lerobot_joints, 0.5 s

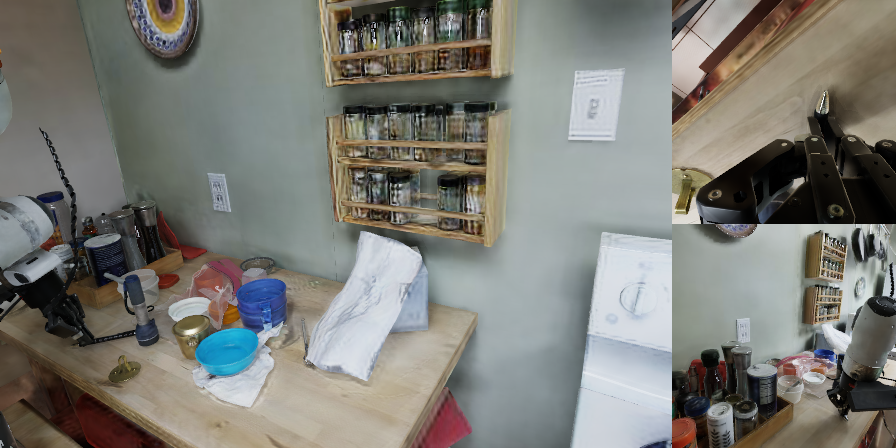R joints 15 11 33 -151 -57 148 141, 280 276 17, 25 -23 -94, 66 76 0, 10. Camera -57 -631 517, 77 54 -34, 55 -83 -8
{"j1.pos": 14.9, "j2.pos": 11.1, "j3.pos": 33.5, "j4.pos": -150.9, "j5.pos": -57.0, "j6.pos": 147.8, "j7.pos": 140.5, "grip.pos": 11}

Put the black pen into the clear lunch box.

{"j1.pos": 13.4, "j2.pos": 6.0, "j3.pos": 36.1, "j4.pos": -148.9, "j5.pos": -43.8, "j6.pos": 145.9, "j7.pos": 127.9, "grip.pos": 0}
